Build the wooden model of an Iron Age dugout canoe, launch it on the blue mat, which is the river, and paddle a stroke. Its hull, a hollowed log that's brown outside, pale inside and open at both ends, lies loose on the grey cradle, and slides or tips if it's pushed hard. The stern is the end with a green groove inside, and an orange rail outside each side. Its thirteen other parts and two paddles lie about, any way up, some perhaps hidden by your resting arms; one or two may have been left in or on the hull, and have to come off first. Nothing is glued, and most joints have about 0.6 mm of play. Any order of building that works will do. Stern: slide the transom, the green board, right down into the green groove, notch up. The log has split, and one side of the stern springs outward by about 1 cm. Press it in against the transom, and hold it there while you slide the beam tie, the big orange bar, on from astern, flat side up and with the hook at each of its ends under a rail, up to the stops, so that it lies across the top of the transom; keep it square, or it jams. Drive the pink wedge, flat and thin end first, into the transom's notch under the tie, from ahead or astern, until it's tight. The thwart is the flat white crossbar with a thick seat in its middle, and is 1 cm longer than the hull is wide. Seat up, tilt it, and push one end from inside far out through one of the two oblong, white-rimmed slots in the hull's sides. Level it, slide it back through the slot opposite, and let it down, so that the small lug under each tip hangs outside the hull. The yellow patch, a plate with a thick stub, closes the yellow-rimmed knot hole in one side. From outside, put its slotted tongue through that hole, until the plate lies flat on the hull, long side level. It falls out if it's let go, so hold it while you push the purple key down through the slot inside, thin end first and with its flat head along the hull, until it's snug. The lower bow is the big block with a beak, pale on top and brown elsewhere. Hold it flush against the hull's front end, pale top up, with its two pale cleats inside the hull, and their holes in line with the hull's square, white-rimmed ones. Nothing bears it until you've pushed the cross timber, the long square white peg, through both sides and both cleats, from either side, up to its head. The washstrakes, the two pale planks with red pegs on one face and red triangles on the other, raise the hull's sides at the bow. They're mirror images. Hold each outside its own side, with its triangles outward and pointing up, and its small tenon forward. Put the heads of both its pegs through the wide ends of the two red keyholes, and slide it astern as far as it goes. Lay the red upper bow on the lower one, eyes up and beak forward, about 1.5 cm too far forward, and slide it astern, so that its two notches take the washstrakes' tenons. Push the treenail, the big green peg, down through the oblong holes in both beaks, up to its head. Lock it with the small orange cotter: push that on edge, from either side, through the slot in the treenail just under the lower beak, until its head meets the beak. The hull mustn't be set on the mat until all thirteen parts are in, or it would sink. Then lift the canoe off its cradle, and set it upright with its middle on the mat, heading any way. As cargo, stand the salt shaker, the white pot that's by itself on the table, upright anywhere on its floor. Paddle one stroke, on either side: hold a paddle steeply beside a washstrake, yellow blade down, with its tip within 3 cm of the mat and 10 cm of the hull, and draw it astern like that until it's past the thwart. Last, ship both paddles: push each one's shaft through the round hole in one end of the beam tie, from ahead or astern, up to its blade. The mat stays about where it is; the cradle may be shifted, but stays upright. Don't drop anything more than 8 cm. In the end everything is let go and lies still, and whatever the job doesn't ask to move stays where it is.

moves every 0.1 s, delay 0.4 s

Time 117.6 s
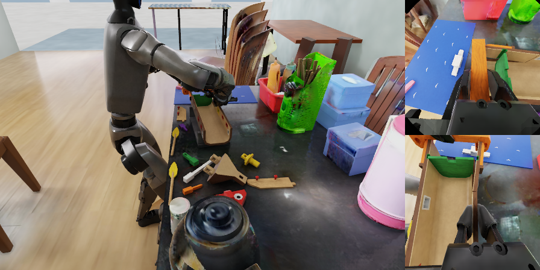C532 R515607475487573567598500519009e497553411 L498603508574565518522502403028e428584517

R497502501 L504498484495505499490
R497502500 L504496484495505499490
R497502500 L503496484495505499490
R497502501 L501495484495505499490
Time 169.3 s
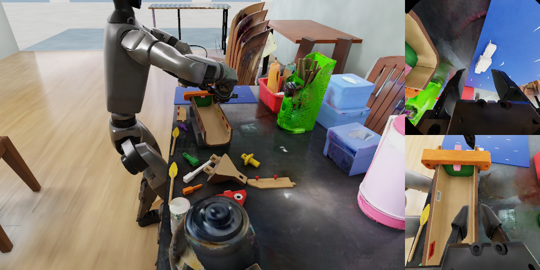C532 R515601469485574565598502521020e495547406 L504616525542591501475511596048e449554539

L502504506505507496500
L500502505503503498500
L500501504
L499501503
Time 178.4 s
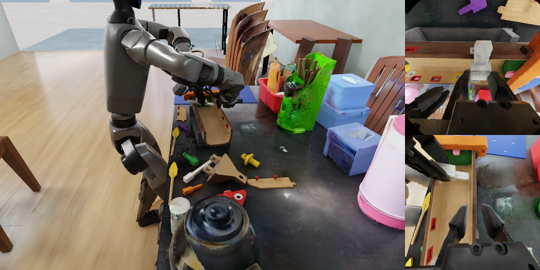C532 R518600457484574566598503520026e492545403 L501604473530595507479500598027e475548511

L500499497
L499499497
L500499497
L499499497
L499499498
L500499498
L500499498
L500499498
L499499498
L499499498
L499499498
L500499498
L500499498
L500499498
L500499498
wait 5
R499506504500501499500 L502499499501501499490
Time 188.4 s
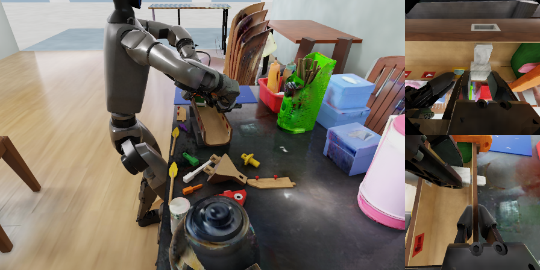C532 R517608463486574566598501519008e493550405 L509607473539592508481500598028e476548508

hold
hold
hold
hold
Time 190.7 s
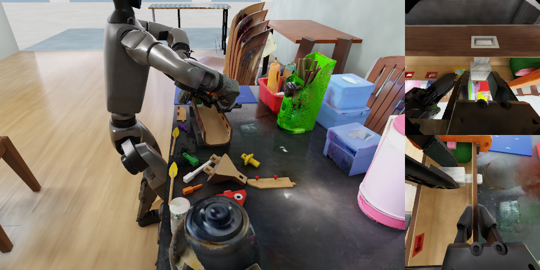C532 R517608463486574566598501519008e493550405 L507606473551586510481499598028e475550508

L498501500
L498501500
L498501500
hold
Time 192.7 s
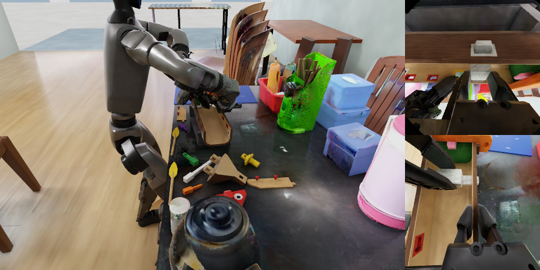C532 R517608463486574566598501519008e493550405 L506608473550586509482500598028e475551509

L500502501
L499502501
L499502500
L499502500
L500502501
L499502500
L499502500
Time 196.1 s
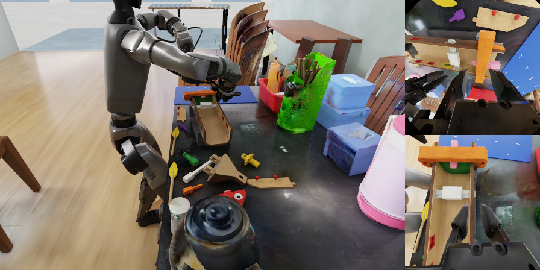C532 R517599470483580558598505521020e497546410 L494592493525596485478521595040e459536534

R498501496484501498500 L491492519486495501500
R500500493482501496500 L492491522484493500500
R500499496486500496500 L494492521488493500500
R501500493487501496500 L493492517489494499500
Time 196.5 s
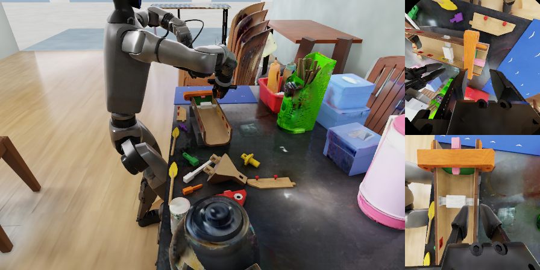C532 R514599474483589541597509521020e502545419 L491589503523593472471534590040e448534541

R502500492488501496500 L493492517489494499500
R503498494487500495500 L493492522489492499500
R503499495490501496500 L496494514492495499500
R503499495492501496500 L497496512494495499500
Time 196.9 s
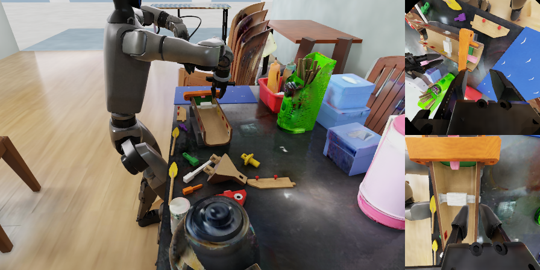C532 R514599473487596525598508519020e504543426 L488587511526588461465546581040e439533543

R504499495493501496500 L498497511494495499500
R504498497494500496500 L498497511495495499500
R504499498494500496500 L499497510495495499500
R504499498495500497500 L499497508496496499500
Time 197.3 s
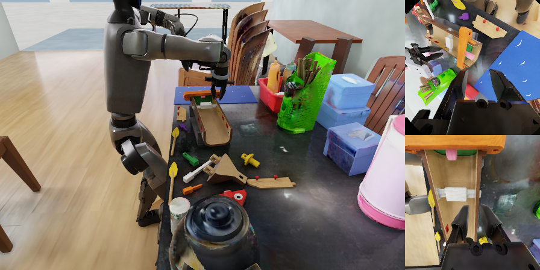C532 R514599471491599513598507518020e505541430 L486585516529584455460554574040e435532544

R504498498495500497500 L499498508496496499500
R504498497496500497500 L499498508496496499500
R503498498496499497500 L499498508496496500500
R503498499498499498500 L500498505497497500500
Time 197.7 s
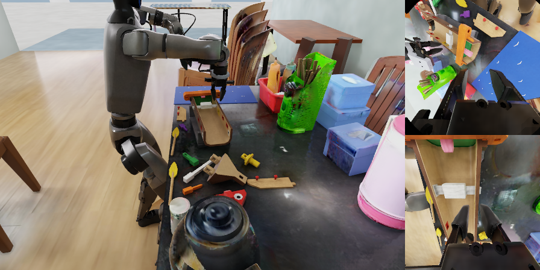C532 R515600469495600504598505517020e505541433 L485584520532582453457557570040e433532544

R502498501 L501498502498498500500
R502498501
R502497502
R502497502
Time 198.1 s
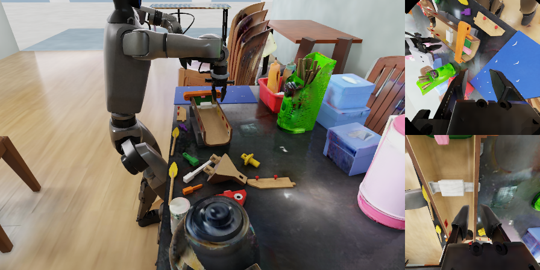C532 R516600468497600499599503517020e505541434 L484584523534581452455559567040e432533544

R502497501
R502497502
R502497502
R502497502
R502497502
R502497502
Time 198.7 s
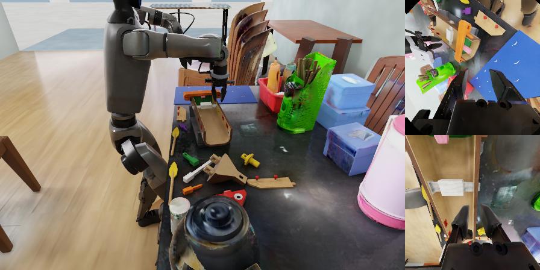C532 R516600468498600499599503517020e505540435 L485584523535580451454560566040e432533544

R501498501
R501499501
R501499501
R501499501
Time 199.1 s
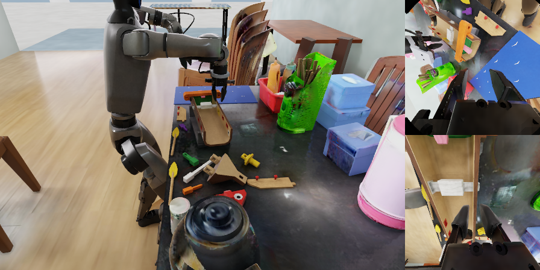C532 R516600468498600499599502517020e505540435 L485584523535580451454560565040e432533544

hold
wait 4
R501506500
R501512499500501499500
R501512499
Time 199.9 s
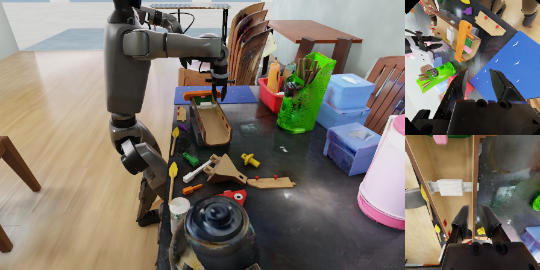C532 R516600468498600499598502517020e505540435 L485584523535580451454560565040e432533544

R502510499
R502509500500500499500
R501510500
R501509500
R501508499
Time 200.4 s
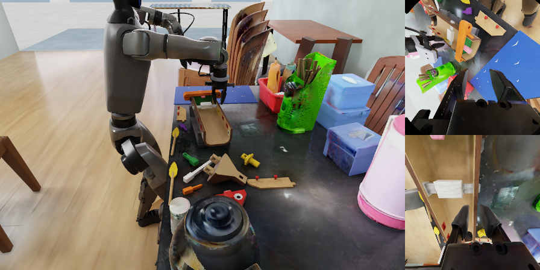C532 R516603468498600499599502517020e505543435 L485584523535580451454560565040e432533544

R500509499
R500508499
R500506499
R500505498
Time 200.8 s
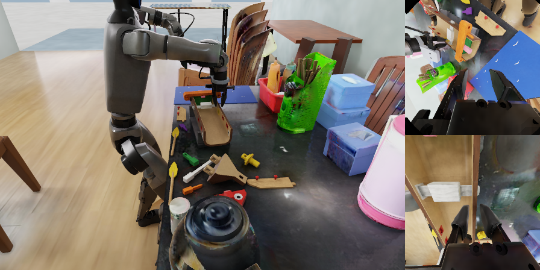C532 R516606468499600499599501517020e505544435 L485584523535580451454560565040e432533544

R499504498
R499503498e500497502
R500502499e500496502
R497502499
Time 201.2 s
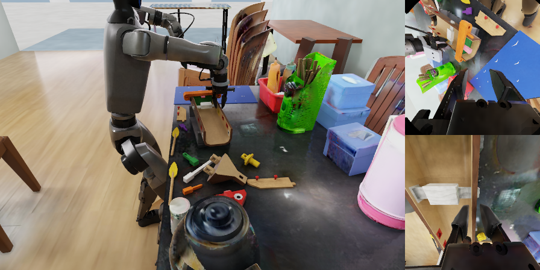C532 R517607468499600499599501517020e505545435 L485584523535580451454560565040e432533544

R498502498499501501480
R498501499499501500480
R499501499499501500491
R500501499500500499493
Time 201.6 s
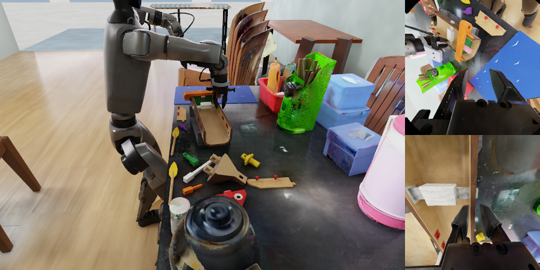C532 R517608469501600499598499518020e505545436 L485584523535580451454560565040e432533544

R500501499500500500493
R500501500500500500493
hold
hold
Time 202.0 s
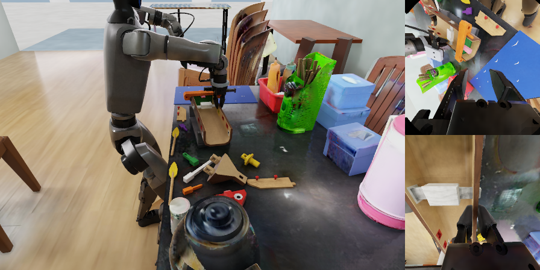C532 R516608468499600498598501517009e505545436 L485584523535580451454560565040e432533544

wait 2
R500496499
R500491499
R500486499
R501483499
R500483499
R499484499
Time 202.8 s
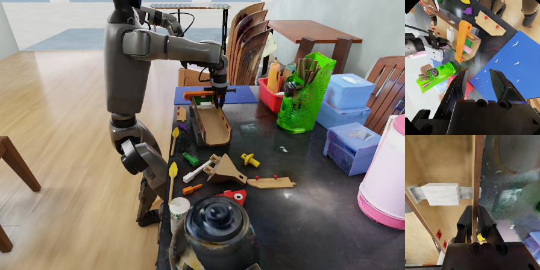C532 R516608468499600498598501518009e505544436 L485584523535580451454560565040e432533544

R498484499
R498484500
R498489499
R498494499
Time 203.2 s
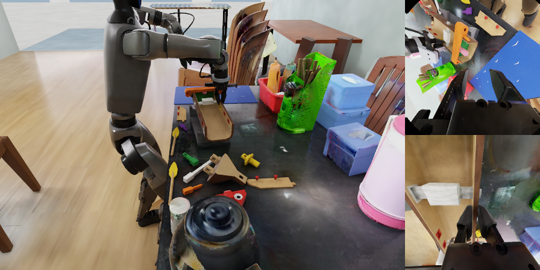C532 R518603468502600498598499517008e505541436 L485584523535580451454560565040e432533544

R498497499
R499497500
R499497500
R499497500
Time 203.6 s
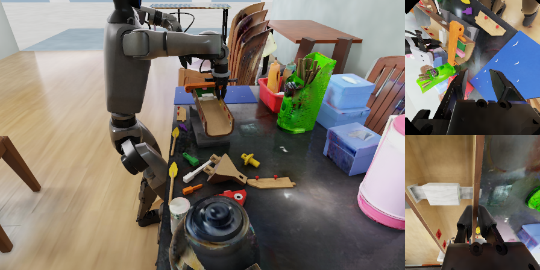C532 R518599468501600498598499518008e505538435 L485584523535580451454560565040e432533544

R499497500
R499497500
R499497500
hold
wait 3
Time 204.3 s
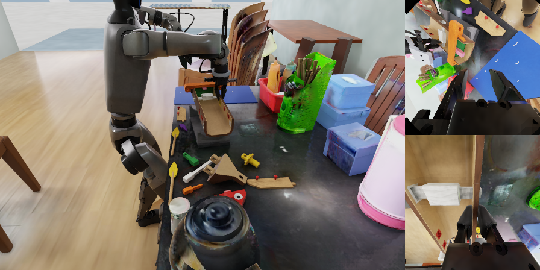C532 R517599468501600498598500517008e505538435 L485584523535580451454560565040e432533544

R501494501501494500493
R502489501501487500493
R502490501500481500493
R502496501499478499493
R501499501498477500493
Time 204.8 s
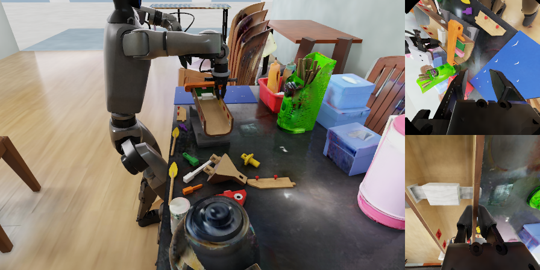C532 R517598468500600498598500517008e505537435 L485584523535580451454560565040e432533544

R501498501499476499493
R501497501499476499493
R500497500499476499493
R500498501499476500493
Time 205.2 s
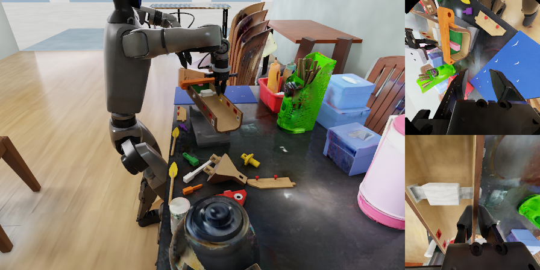C532 R517595469499600499593501537008e505533433 L485584523535580451454560565040e432533544

R499498501499476500493
R499498501499476500493
R499497500499476499493
R497498500499476499493
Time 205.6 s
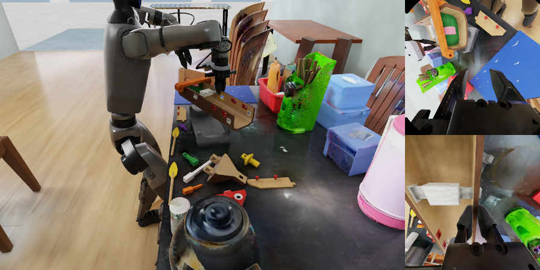C532 R517593469500600499579501561008e504530432 L485584523535580451454560565040e432533544

R496498500499476499493
R495499500499476500493
R496499499499476500493e500504493
R495499498500476500493e500504493
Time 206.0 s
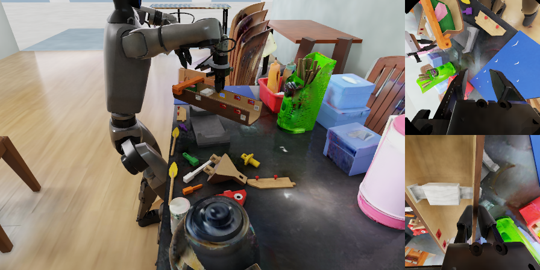C532 R516592470499600499559501580008e504529430 L485584523535580451454560565040e432533544

R496499499500477499493
R495498500500477499493
R493499500500476500493
R492499498500476500493
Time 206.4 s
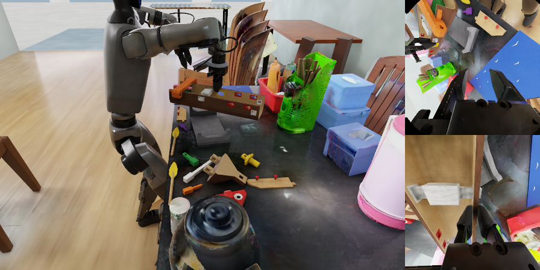C532 R514591470499600499535502594008e503529428 L485584523535580451454560565040e432533544

R493500498500476500493
R493500498500477500493
R492501497500476500493
R492501496500477500493
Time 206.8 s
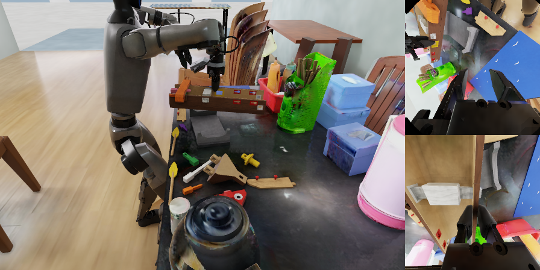C532 R512590469500600499508501600008e503529426 L485584523535580451454560565040e432533544

R492502496500477500493
R490502496500476500493
R491502495500476500493
R490503495499476500493e501508496
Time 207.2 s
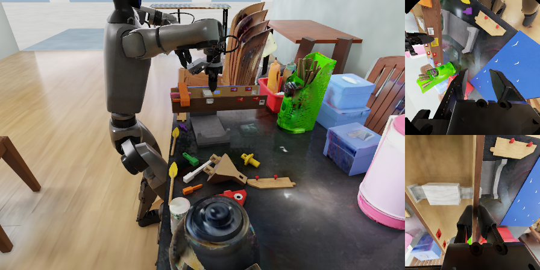C532 R510590468500600499481500598008e503529425 L485584523535580451454560565040e432533544

R490503495499477500493e501509497
R491503495500477500493
R492502494500476500493
R491504493500476501493
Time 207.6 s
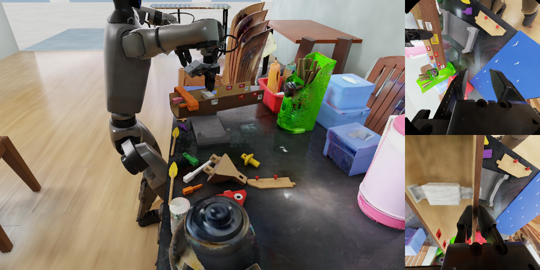C532 R507590467500600500455500589008e503529424 L485584523535580451454560565040e432533544

R490505492499476501493
R490505491499477501493
R490506491499477501493
R491506491499477501493
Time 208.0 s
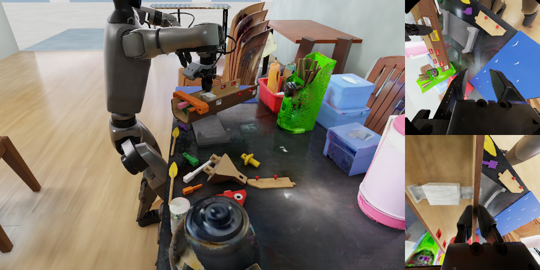C532 R504591465501600500432500574008e503531423 L485584523535580451454560565040e432533544

R491506491499476500493
R492506490500476500493
R493506490500476500493
R494506490499477500493
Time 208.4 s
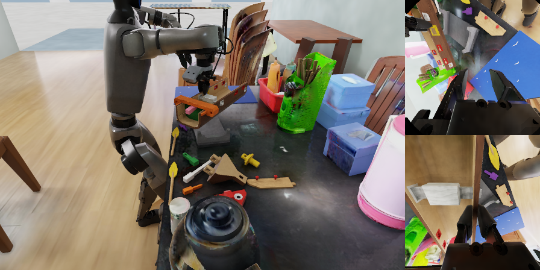C532 R501592463500600501415500552008e503532423 L485584523535580451454560565040e432533544

R495505491499477500493
R496504493499485500493
R497504494499486500493
R497504494500485500493
